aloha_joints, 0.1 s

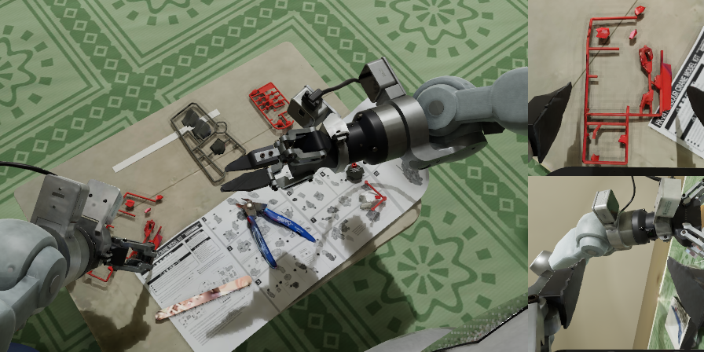R joints -17 36 -54 94 120 -21 -43, 392 25 217, 17 98 9, 16 6 -99, 66. L joints -22 -34 88 -99 -74 24 2, 475 160 33, 31 -39 -87, -79 -61 0, 90. Camera 52 183 950, 39 -23 -89, -51 -86 0
[-0.383, -0.592, 1.540, -1.733, -1.291, 0.426, 0.040, 0.98, -0.297, 0.631, -0.940, 1.642, 2.102, -0.372, -0.747, 0.71]

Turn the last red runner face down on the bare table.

[-0.367, -0.601, 1.545, -1.719, -1.286, 0.410, 0.035, 0.99, -0.297, 0.631, -0.940, 1.642, 2.102, -0.372, -0.747, 0.71]
